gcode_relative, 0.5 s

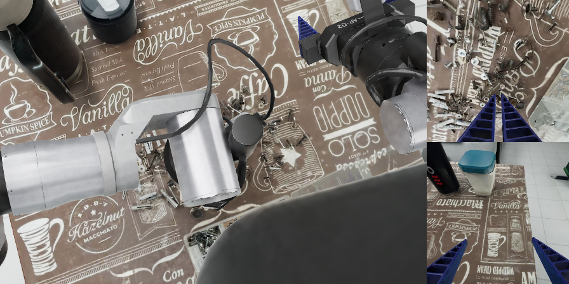R 439 -237 128, 82 9 -57, 13 -99 3, 103. L 249 31 21, 0 0 -100, -91 -40 0, 10. Camera 142 35 896, 18 -5 -98, -27 -96 0

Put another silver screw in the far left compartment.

T2 G91 G1 X-0.2 Y-0.4 Z-9.2 A0.0 B0.0 C-0.3 S10.1
